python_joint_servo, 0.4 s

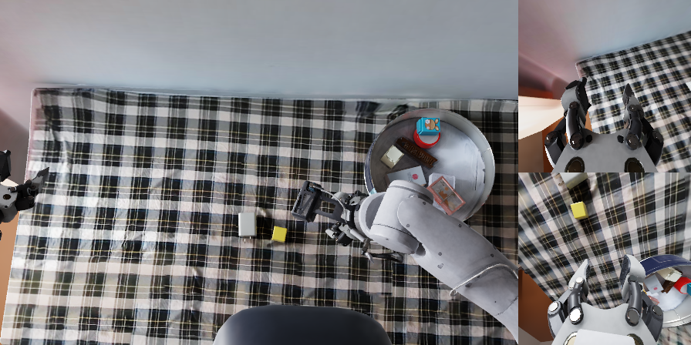R joints -30 -43 20 -108 -29 -14 70, 376 -107 104, 11 32 -94, 95 -31 0, 55. L joints 121 -39 -125 -109 31 -21 -31, 409 467 217, 82 -21 -53, -26 -97 -1, 60. Camera 187 30 1256, 23 2 -97, 8 -100 0
right.servo_j([-0.529, -0.755, 0.350, -1.882, -0.503, -0.248, 1.229])
right.gripper.move(0.055)
left.servo_j([2.107, -0.688, -2.188, -1.902, 0.534, -0.369, -0.541])
left.gripper.move(0.060)

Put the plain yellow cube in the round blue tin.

right.servo_j([-0.523, -0.974, 0.264, -1.819, -0.571, -0.258, 1.252])
